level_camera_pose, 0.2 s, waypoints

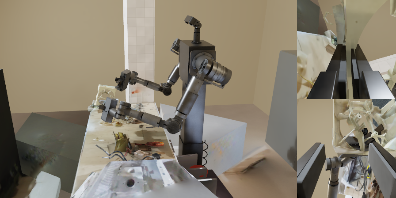R -229 585 1904, -39 3 -92, -28 95 14, 36. L -310 686 1740, -49 11 86, 28 -92 28, 3. Camera 896, 0 34 94, 100 0 0
R443646726461503408472595514036 L422671685451511586528408528003

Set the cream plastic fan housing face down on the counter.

R435640720471501404466593511034 L418669686453502588533408520000
